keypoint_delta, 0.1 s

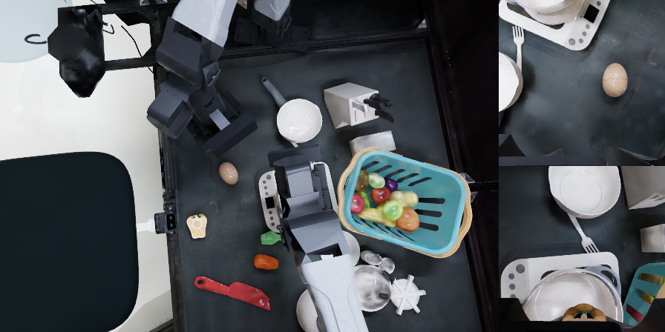R 130 621 -3, 21 90 38, 95 -28 11, 46. L -74 609 167, 26 91 -32, -80 2 -60, 66. Camera 704, 0 99 12, 100 0 0

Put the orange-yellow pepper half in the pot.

R503518508502494509492498508 L500500500504500503497500497
